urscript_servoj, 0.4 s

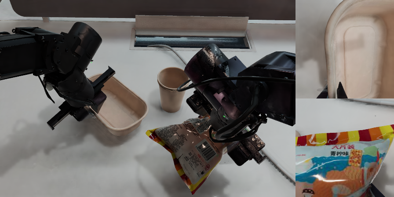R joints 41 87 69 -50 21 89, 307 -129 129, 45 -5 -89, -72 -62 -32, 74. L joints -25 106 81 -44 -2 -68, 389 132 74, 29 -12 -95, 66 -69 29, 6. Camera -51 -3 599, 68 2 -73, 3 -100 0
servoj([0.7103, 1.5213, 1.2006, -0.8803, 0.3699, 1.5476]) # right
rq_move(40) # right
servoj([-0.4339, 1.8431, 1.4085, -0.7700, -0.0315, -1.1889]) # left
rq_move(239) # left

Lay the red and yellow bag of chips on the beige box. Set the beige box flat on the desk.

servoj([0.5706, 1.4231, 1.1213, -0.7668, 0.0904, 0.9058]) # right
rq_move(52) # right
servoj([-0.7261, 1.8907, 1.4159, -0.8509, -0.3008, -2.0429]) # left
rq_move(255) # left
